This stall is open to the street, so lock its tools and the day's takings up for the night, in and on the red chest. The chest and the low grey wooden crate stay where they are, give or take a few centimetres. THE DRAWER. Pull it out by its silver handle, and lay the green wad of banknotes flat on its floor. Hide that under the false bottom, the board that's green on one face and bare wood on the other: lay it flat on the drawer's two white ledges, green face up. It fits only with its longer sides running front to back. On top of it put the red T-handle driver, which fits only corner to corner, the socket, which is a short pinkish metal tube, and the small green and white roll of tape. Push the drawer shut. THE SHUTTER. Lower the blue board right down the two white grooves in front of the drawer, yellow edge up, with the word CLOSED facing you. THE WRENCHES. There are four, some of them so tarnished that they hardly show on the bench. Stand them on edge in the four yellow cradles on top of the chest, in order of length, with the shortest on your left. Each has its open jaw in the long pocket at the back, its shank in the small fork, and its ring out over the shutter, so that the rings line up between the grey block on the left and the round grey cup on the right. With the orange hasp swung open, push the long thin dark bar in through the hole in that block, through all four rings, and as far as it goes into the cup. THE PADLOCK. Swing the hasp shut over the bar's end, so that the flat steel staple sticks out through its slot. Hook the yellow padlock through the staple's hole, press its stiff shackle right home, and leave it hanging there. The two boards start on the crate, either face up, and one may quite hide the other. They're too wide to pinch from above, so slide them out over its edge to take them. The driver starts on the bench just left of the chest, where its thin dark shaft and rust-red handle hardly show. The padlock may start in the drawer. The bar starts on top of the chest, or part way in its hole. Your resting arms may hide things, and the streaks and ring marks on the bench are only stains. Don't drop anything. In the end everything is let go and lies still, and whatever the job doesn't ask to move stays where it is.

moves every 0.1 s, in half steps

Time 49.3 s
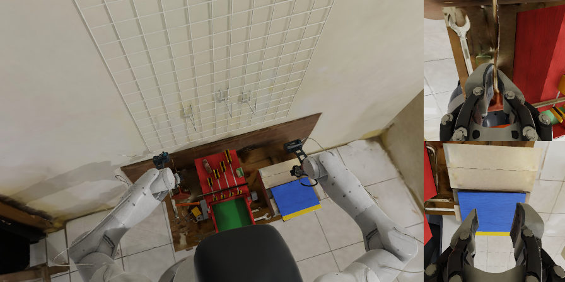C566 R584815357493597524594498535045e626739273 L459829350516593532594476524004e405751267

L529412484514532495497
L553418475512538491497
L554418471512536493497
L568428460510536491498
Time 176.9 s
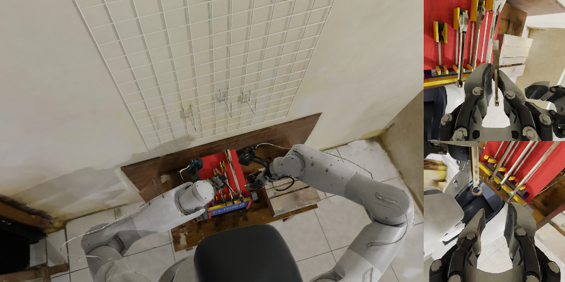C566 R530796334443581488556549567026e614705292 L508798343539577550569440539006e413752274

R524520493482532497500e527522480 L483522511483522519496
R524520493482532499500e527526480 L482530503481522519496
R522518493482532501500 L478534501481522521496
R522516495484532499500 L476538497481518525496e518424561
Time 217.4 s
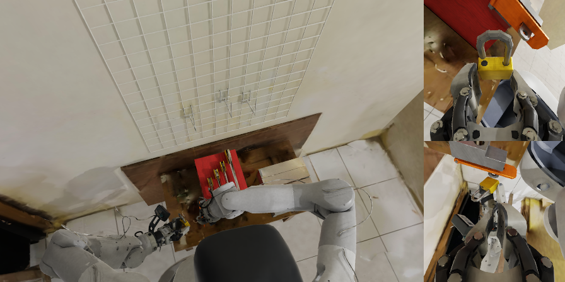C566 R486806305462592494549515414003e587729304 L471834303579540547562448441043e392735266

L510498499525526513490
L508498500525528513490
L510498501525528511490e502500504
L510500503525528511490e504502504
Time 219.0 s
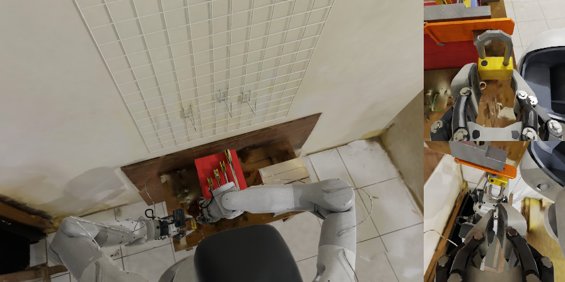C566 R486806305462592494549515414003e587729304 L478835303588543520522500402043e397734275

hold
L504498502
L506498502
L510498503
L512498505
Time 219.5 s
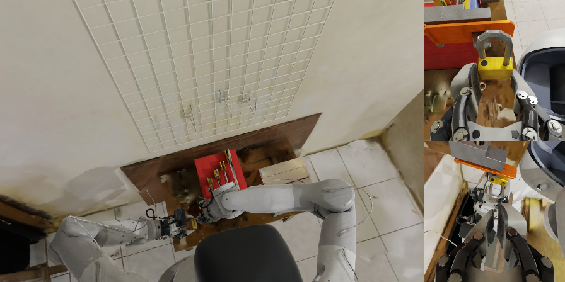C566 R486806305462592494549515414003e587729304 L479835303588543520522499402043e397734275

L514498505
L514498507
L510498503
L510498503
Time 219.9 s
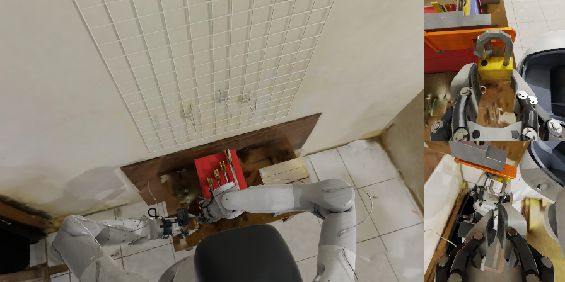C566 R486806305462592494549515414003e587729304 L481835303588543520522500402043e398734276

L512498505
L516498507
L516498507
L510498503
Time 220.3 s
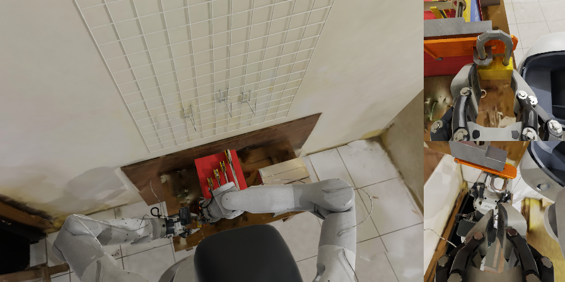C566 R486806305462592494549515414003e587729304 L483835304588543520522500402043e399735276

L504498502
L504498502
L504498502
L504498502
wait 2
R498506498
R496510498
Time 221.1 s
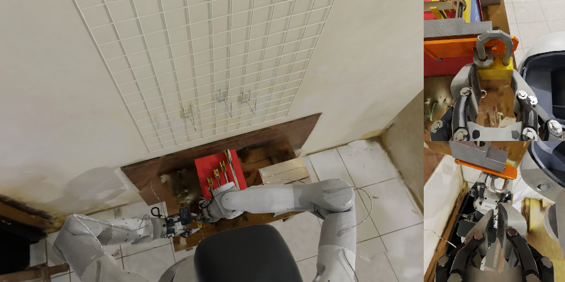C566 R486807306462592495549515414003e587730304 L483835304588544520522500402043e399735277

R496512496
R494512496 L502500500
R494514496 L502502500
R494512496 L502504500
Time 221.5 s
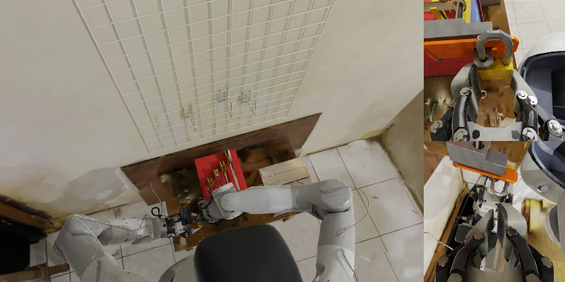C566 R485809305462592495549515414003e586731304 L484835305588543520522500402043e399735277

R496512494 L500504500
R494512494 L498506500
R494512494 L498506500
R494512496 L496508498
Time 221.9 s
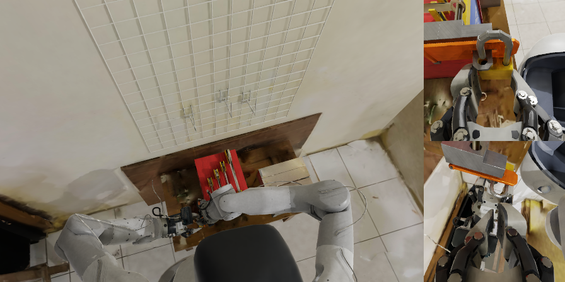C566 R485811305462592495549515414003e585732304 L485835305588543520522500402043e400736277

R494514496 L494508498
R494512496 L494508498
R494512494 L494508500
R494514496 L494510500
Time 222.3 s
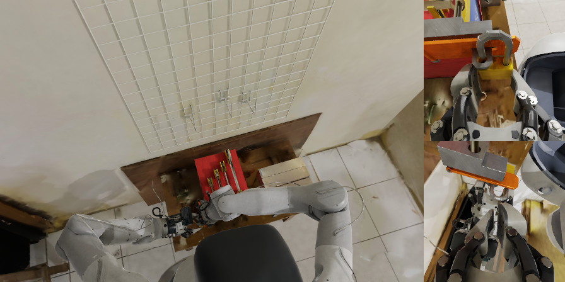C566 R484814305462592495549515414003e584733304 L485836305588543520522500402043e400736277

R496512496 L494510498
R496506496 L496506498
R496502496 L496504498
R498502496 L496504500
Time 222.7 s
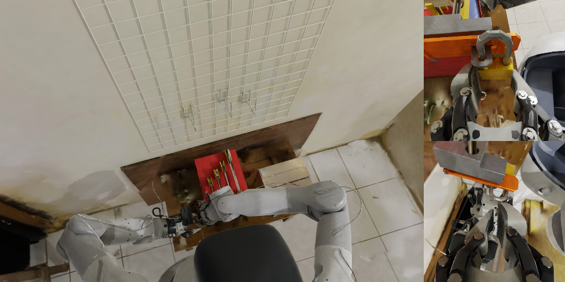C566 R483815304462592494549515414003e583734304 L484837305588543520522500402043e401737277

R498500498 L496504500
L496502498
L496502498
L496502498
L496502498
L496502498
L496502498
L496502498
L496502498
L496502500
L496502500
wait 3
R500506500
R498512500
R498516500
R498516498
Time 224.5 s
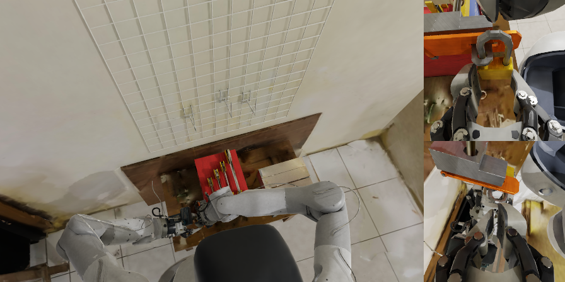C566 R483817305462592494549515414003e582735304 L484837305588543520522500402043e400737277

R498516498 L502496500
R500516498 L504490502
R500514498 L504488502
R500514498 L506486502
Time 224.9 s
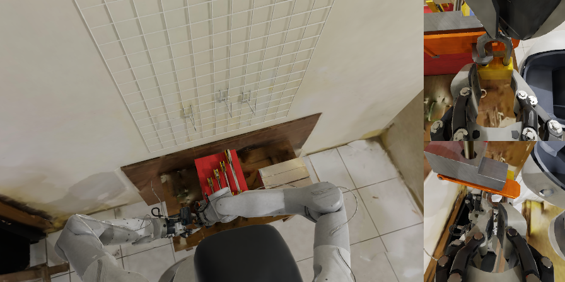C566 R482819304461592495549515414003e582736303 L483836305588544520522500402043e400736277

R502516498 L510484503
R504516498 L510482503
R502514498 L510484503
R502514498 L510484503
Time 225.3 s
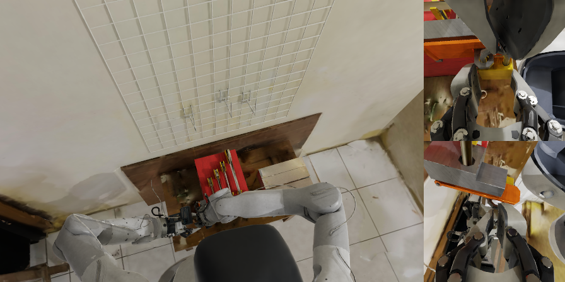C566 R482821305462592495549515414002e581737303 L484835305588544520522500402043e399735277

R502510498 L510488503
R504508498 L512488503
R504508498 L512488503
R504508498 L512488503
R504508498 L512488503
R504508498 L510488503
R504508498 L510488503
R504508498 L510488503
R506502498 L508494502
R506496498 L506500500
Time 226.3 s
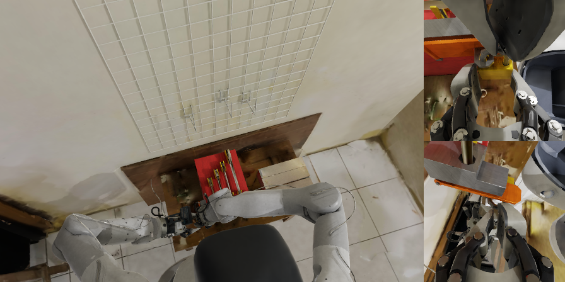C566 R482821305461592495549515414002e581737303 L483835305587545520522500403043e399734277

R508488498 L504504500
R510482499 L502508500
R512468505 L500508498
R516460507 L496510496
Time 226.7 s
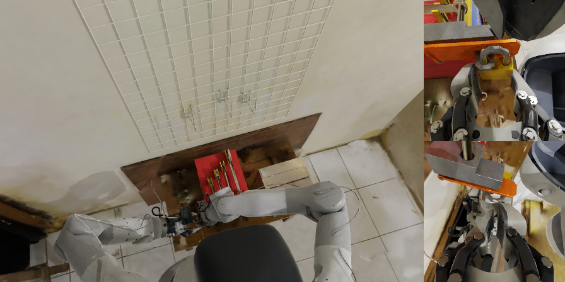C566 R484816304462592494549514414002e583735304 L484835305588542520522500403043e400735277

R523456509 L494510496
R525460509 L496510496
R523464509 L496510496
R514478505e518500495 L496508496
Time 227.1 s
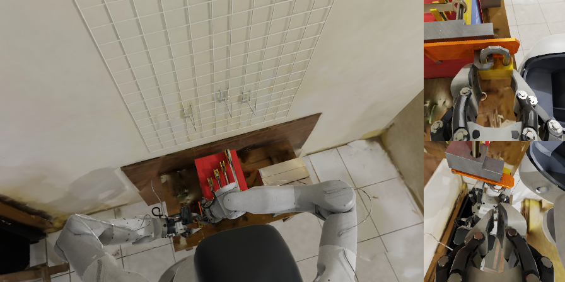C566 R488809306462592494549515414002e588731304 L484835305588542520522500402043e400736277

R512482503e516504495 L496508498
R512484501 L496508498
R512484501 L496508498
R512486503 L494508498
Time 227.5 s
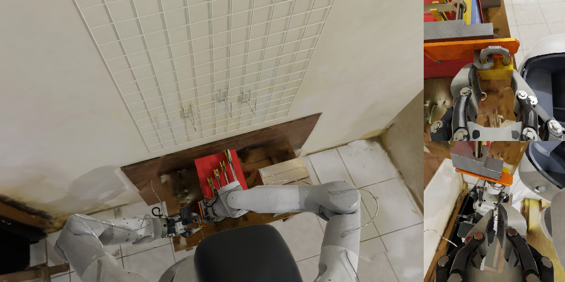C566 R490806306462592494548515414002e591730303 L484835305588542520522500402043e400736277

R510488503 L494508498
R510488503 L496506498
R510488503 L498506496
R508490504 L498506496
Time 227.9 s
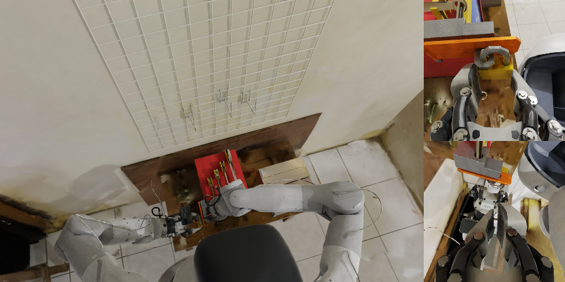C566 R492804307462592494549515414002e593729303 L484835305588542520522500402043e400736277

R506494502 L498504498
R504498500 L498504498
L498504498
L498504498
L498504498
L498504498
hold
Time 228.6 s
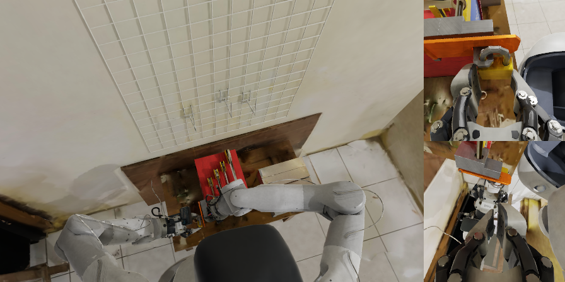C566 R492804307462592494549515414002e594729302 L484836305588543520522500402043e400736277

hold
hold
hold
R516496503504492502540 L500502500
R534494506508484504540 L500504500
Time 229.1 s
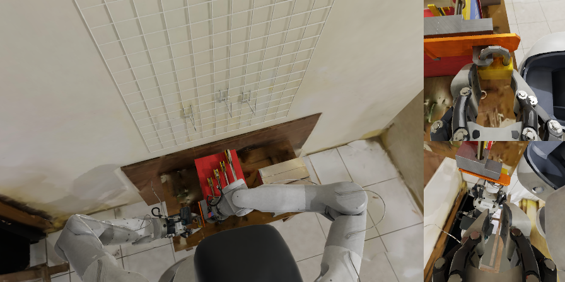C566 R495803308461592495552517416023e596728301 L484836305588543520522500402043e400736277

R545492509510484505536 L500506500
R544492505510484505517 L500506502
R544492505510482505507 L500502502500500498514
R544492505510482505500 L500500500500500498513
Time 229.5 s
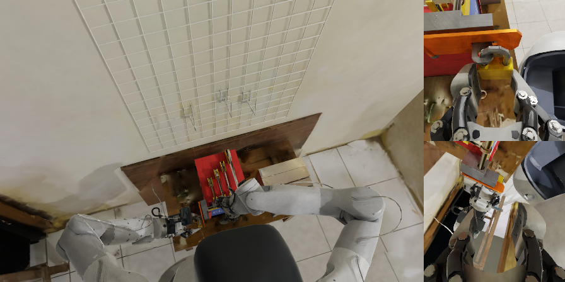C566 R503802309458591497562526426049e606727297 L484837305588543520522500402048e400737277

R544494505510482505500 L500500500500500500511
R544494503510482505500
R544492505510482505500 L484490497
R544492505510482505500 L466482494
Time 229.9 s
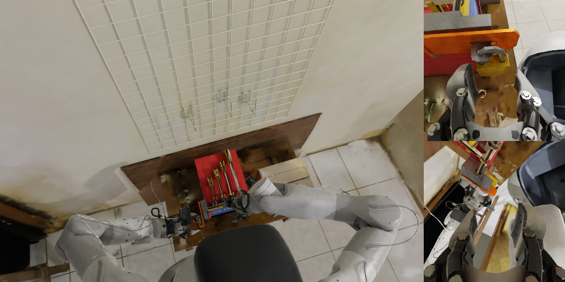C566 R512800311455589499570535438050e615725291 L482836304588543519521500402054e399736276

R526496502506492502500 L455480493
R508498500e502472502 L463482492
R498500496e495468510 L472484494
L484490497
